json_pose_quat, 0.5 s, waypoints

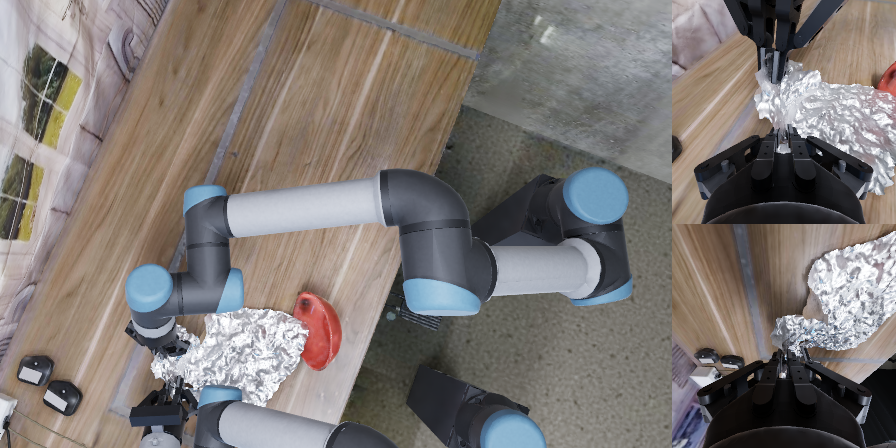R 692 335 131, -1 42 -91, -100 -2 0, 8. L 652 396 70, 27 -59 -76, -92 -40 -1, 12. Camera 383 168 1511, 5 -14 -99, -93 -36 0
{"right": {"position": [0.692, 0.335, 0.131], "rotation": [0.152, -0.697, 0.683, 0.154], "gripper": 0.008}, "left": {"position": [0.652, 0.396, 0.070], "rotation": [0.184, 0.784, -0.517, 0.291], "gripper": 0.012}}

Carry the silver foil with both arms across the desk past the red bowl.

{"right": {"position": [0.692, 0.340, 0.126], "rotation": [0.151, -0.698, 0.683, 0.154], "gripper": 0.000}, "left": {"position": [0.652, 0.400, 0.064], "rotation": [0.186, 0.781, -0.521, 0.291], "gripper": 0.000}}
